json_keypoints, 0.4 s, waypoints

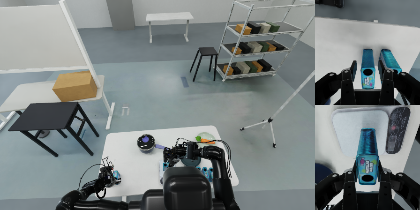R 334 -4 146, 1 27 -96, -100 4 0, 37. L 228 422 115, 16 2 -99, -13 99 0, 47. Camera -77 63 1296, 69 0 -73, -3 -100 -3
{"right": {"points": [332.4, -36.5, 261.6, 362.0, -4.7, 146.3, 305.5, -2.4, 146.2]}, "left": {"points": [208.6, 420.0, 233.6, 223.7, 455.7, 115.2, 232.3, 389.2, 115.2]}}

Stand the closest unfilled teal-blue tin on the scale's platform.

{"right": {"points": [351.0, -105.3, 257.6, 374.3, -78.9, 142.5, 356.2, -70.4, 142.5]}, "left": {"points": [227.4, 423.2, 208.7, 247.4, 459.7, 91.3, 256.3, 393.7, 91.2]}}
